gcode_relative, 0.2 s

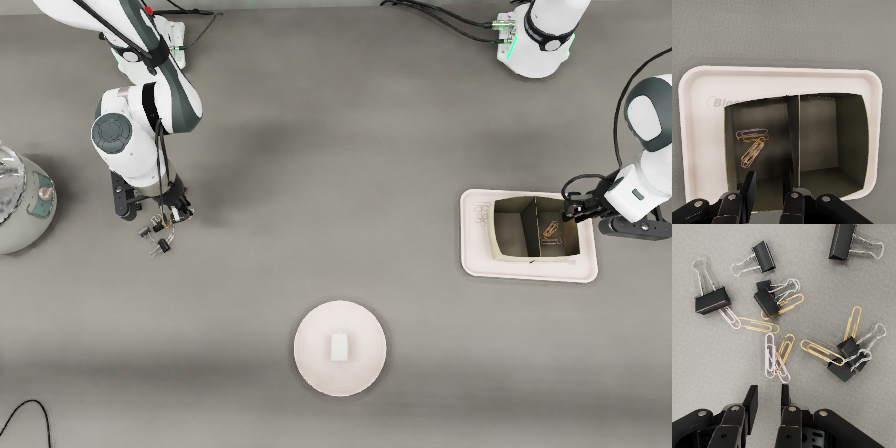R 440 -366 51, 0 -1 -100, -96 -29 0, 23. L 504 498 141, -1 -21 -98, -4 -98 21, 27. Camera 835 42 1035, -34 -4 -94, -1 100 -4

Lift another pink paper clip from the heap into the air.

T1 G91 G1 X2.0 Y-4.3 Z-5.8 A0.0 B0.0 C0.0 S23.1
T2 G91 G1 X0.0 Y0.0 Z0.0 A0.0 B0.0 C0.0 S26.2
